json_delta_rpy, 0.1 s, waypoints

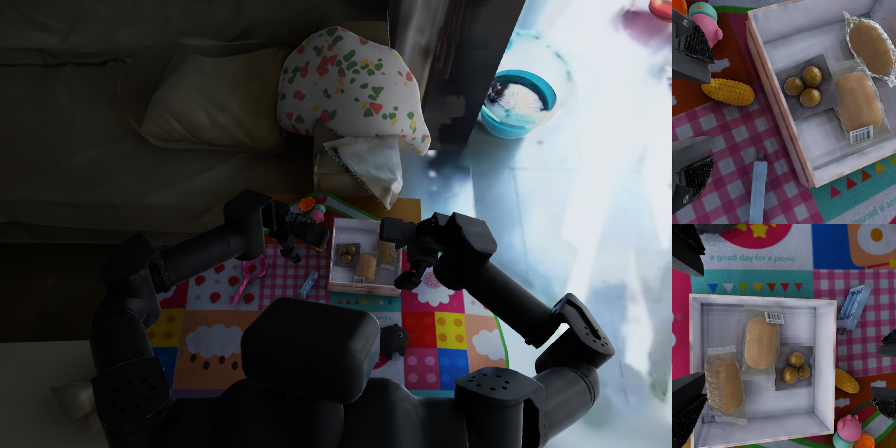R 419 -174 124, 3 36 -93, 100 -7 0, 82. L 500 52 71, 11 -28 -95, -89 40 -22, 48. Camera -39 -16 1307, 44 -1 -90, 1 -100 1

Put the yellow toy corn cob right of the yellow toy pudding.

{"right": {"position": {"x": -0.4, "y": 0.5, "z": 0.2}, "rotation": {"roll": -0.2, "pitch": 0.2, "yaw": 0.2}}, "left": {"position": {"x": 8.0, "y": -2.0, "z": -0.2}, "rotation": {"roll": 0.9, "pitch": 0.1, "yaw": -1.4}, "grip": 0.58}}
